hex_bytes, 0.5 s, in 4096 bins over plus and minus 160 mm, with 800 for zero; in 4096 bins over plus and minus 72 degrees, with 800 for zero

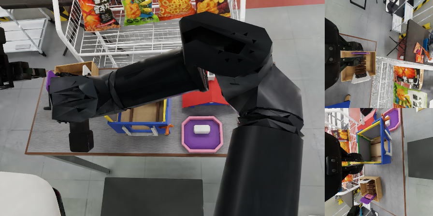R -242 628 303, 2 90 43, -100 0 4, 6. L -525 676 427, -4 88 47, 100 0 8, 17. Camera 839, -11 92 37, 99 12 0

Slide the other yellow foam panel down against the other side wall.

83F7F988A800800800FFF800800800800800800CE4
